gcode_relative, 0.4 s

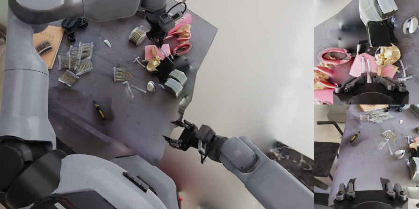R 298 33 100, -6 71 -71, 100 8 0, 57. L 570 272 47, -3 -10 -99, -93 37 -1, 8. Camera 148 -28 970, 22 16 -96, 59 -80 0

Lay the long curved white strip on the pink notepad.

T1 G91 G1 X0.0 Y0.0 Z0.0 A0.0 B0.0 C0.0 S57.9
T2 G91 G1 X0.4 Y-0.4 Z-11.0 A0.0 B0.0 C0.0 S0.0
